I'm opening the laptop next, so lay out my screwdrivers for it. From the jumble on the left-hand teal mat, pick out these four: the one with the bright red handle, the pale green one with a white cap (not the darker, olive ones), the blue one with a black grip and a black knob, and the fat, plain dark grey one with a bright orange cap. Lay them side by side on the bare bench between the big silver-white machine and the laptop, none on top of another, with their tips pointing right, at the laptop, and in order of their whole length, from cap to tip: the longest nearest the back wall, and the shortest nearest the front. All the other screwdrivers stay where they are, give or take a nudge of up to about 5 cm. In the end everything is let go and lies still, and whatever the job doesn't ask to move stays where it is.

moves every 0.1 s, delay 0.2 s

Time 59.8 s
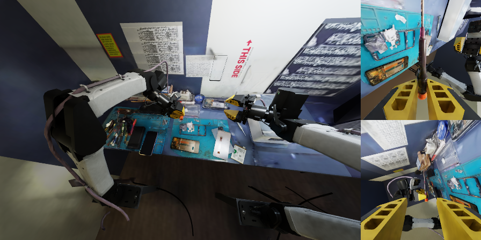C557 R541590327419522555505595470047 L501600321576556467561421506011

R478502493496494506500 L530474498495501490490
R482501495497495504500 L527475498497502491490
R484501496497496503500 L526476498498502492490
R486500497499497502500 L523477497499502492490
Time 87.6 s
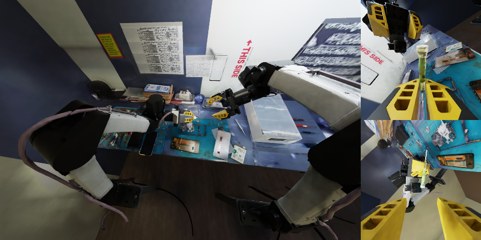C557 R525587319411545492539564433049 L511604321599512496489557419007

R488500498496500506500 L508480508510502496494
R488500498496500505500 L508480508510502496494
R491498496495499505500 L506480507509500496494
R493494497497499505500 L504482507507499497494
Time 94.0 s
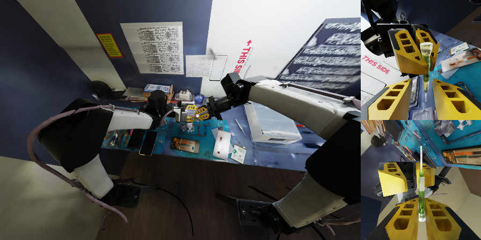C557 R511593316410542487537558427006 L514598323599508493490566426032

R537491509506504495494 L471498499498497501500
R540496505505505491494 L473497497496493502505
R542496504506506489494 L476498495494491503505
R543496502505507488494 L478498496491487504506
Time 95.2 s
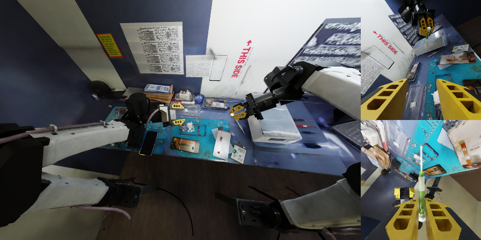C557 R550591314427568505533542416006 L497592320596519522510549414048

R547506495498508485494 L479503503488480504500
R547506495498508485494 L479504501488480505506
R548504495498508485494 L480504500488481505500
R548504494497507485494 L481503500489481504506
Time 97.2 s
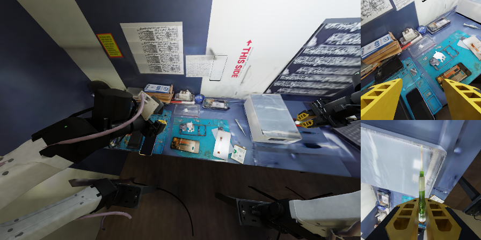C557 R618596304492599512506513401006 L469587313540567562575514436066

R555510494493511485494 L482494504492480503500
R555510494493511485494 L482495504491480504500
R555510493493511485494 L483494504492480504500
R554512493492511486494 L483494504492480504500
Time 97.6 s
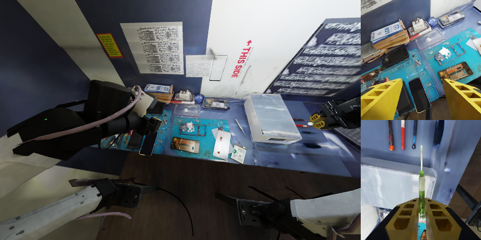C557 R633597302507599509498509400006 L463584311526575560585512449066

R552513493492511486494 L483494503492480504500
R546522496493509489494 L483494503492480504500
R539530498494507492494 L484495503493480504500
R531537499495505495494 L484495503493481504500
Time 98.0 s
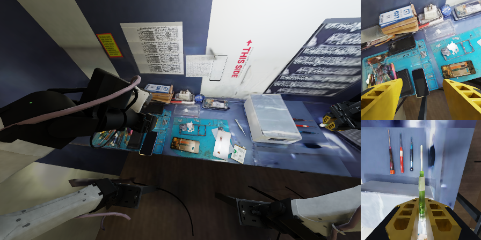C557 R646599302520598505490507401006 L458582310511583555592512464066

R524542497494503498494 L485496503494482504500
R516541494493502501494 L488496505496485503500
R513539494492502502494 L489498505497487503500
R512534494493501501494 L490499505497489503500
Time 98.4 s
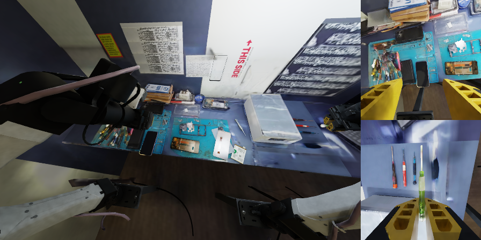C557 R653607304526597505487509401006 L454580308500588548597512477067

R512532495494501501494 L491500504497490503500
R511530493494501501494 L491500505498492503500
R511529493493501501494 L491500505498493503500
R509527492493500501494 L492501506498493503500
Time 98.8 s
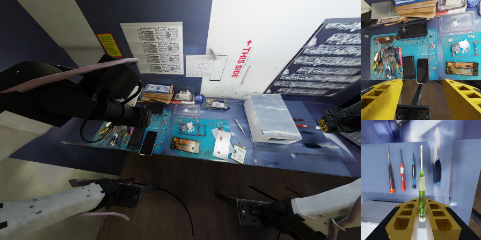C557 R655612304526597505486509401006 L453579308496589545598512484067

R509526493493500501494 L492501506498494503500
R509525493494500501494 L492502506498494504500
R510526493494501501494 L491501505498494504500
R508525492494501501494 L492502505499495503500
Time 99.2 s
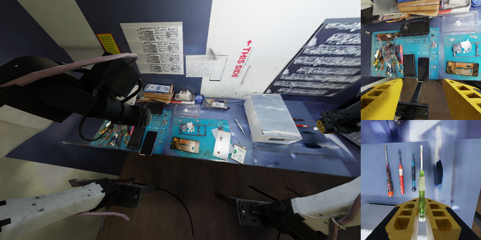C557 R656614305525597505487508401006 L452579307494590543598513487067

R507524492493500501494 L493502506500495503500
R506521492493500501494 L493502506500496503500
R506520492494500501494 L494502506500497503500
R506519492494500501494 L494502505500497503500
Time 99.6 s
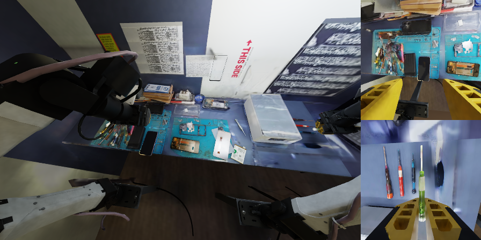C557 R657616305525597504486508401006 L451579307493590542599513489067

R506518492494500501494 L495502504499498503500
R505515493495500501494 L497501503
R503509495497500500494 L498500502
R502503498
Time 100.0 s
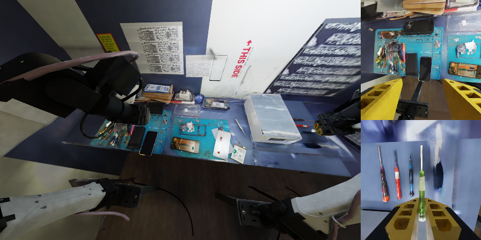C557 R658620303524597500486504401006 L450579309490590541598515491067

hold
hold
hold
hold
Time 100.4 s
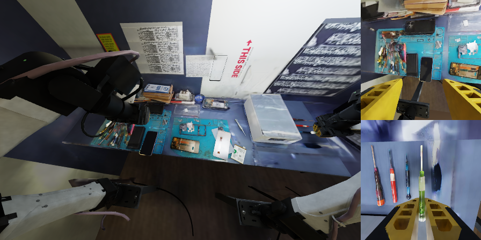C557 R658621303525597499486503401006 L450579309489590541598516491067

R500503500
R500507500
R499517499
R498523499
R497520498
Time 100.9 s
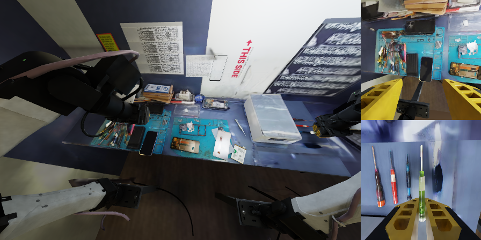C557 R659623303526597500486504401006 L450579309489590541598516491067

R497519498
R499515499
R499514499
R498514498
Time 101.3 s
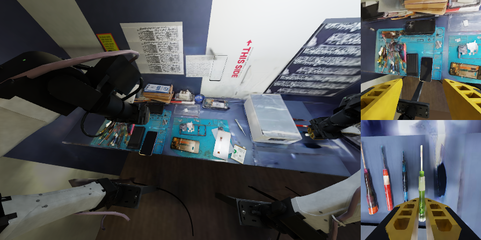C557 R659629303525597500486504401006 L450579309489590541598516491067

R498512499
R498510499
R498509499
R498509499
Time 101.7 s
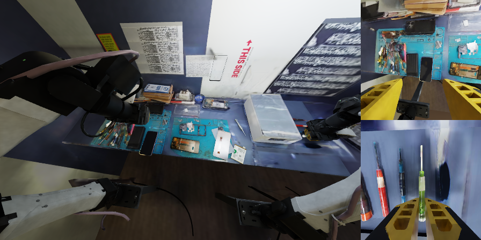C557 R658633303525597500486503401006 L450579309489590541598516491067

R499508499
R498507499
R499506499
R499505499
